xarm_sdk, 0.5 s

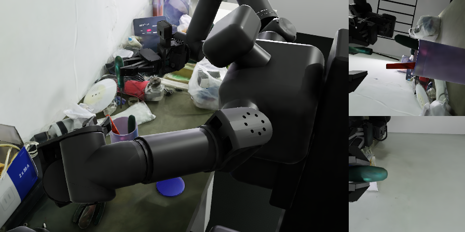R 416 -66 351, 57 81 11, 82 -58 2, 28. L 418 82 254, 10 -99 -11, 97 12 -19, 40. Camera -90 791 996, 28 -71 -65, -93 -36 0
right.set_servo_cartesian([415.8, -65.6, 351.3, 9.3, -83.6, -134.5])
right.set_gripper_position(225)
left.set_servo_cartesian([417.7, 82.5, 254.2, -119.3, 77.3, 157.1])
left.set_gripper_position(316)

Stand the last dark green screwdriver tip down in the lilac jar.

right.set_servo_cartesian([417.5, -60.5, 354.9, -12.0, -83.2, -115.2])
right.set_gripper_position(0)
left.set_servo_cartesian([417.8, 82.5, 254.2, -119.0, 77.2, 157.3])
left.set_gripper_position(319)
